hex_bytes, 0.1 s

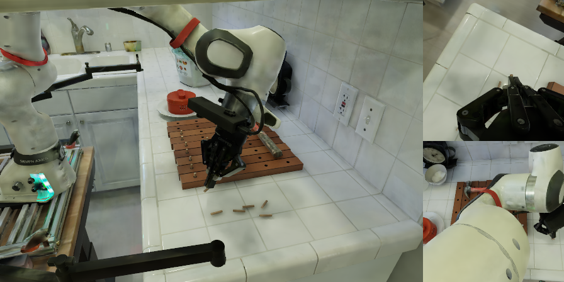R -3 411 494, -37 88 -29, -65 -2 76, 4. Camera 500, 0 52 86, 100 0 0

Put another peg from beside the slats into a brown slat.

80F8598078047A57E4FF2
